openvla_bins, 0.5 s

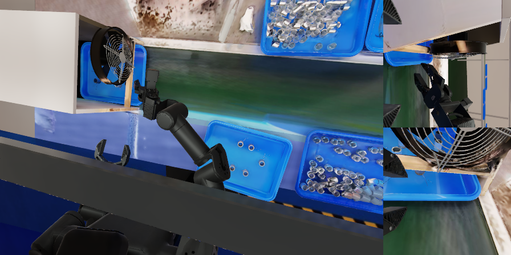R -225 -213 987, -33 -54 78, 92 2 40, 46. L -330 47 905, 23 -97 8, 95 20 -23, 108. Camera 977, -27 14 -95

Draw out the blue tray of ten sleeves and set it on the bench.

124 126 131 126 127 129 107 128 128 128 128 128 128 255
